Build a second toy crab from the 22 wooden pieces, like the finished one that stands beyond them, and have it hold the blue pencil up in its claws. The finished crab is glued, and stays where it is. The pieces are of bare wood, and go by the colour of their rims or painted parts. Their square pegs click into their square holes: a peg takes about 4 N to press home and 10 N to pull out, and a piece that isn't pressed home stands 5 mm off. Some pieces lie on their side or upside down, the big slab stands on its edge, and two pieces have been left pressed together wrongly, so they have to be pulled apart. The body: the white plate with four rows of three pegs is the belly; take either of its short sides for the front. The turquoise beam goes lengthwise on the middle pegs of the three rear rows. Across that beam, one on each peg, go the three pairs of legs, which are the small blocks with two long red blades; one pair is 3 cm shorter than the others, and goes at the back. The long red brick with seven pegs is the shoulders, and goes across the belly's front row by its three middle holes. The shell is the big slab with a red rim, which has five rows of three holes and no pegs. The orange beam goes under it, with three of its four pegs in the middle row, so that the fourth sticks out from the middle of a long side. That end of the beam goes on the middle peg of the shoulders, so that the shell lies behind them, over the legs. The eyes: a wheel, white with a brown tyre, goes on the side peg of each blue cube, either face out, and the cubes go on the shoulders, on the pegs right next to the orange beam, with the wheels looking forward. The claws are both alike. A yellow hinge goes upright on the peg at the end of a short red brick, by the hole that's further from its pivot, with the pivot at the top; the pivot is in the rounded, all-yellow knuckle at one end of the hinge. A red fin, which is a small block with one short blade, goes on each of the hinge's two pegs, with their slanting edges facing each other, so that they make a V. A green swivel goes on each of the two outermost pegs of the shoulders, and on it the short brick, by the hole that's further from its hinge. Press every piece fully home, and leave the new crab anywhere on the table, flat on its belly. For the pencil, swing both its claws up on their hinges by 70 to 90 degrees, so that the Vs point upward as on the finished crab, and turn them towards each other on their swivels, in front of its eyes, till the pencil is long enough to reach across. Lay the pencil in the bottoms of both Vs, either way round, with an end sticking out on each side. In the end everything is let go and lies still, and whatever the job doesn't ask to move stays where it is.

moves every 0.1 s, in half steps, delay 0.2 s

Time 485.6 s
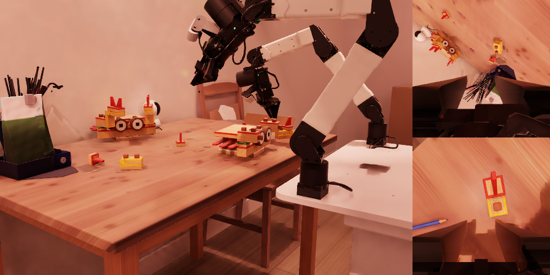C513 R569569638534593517523509403033 L495525505443564551483552416045

R447502519498530531500
R446502521498530531500
R446502521496530532500
R446502521496530532500
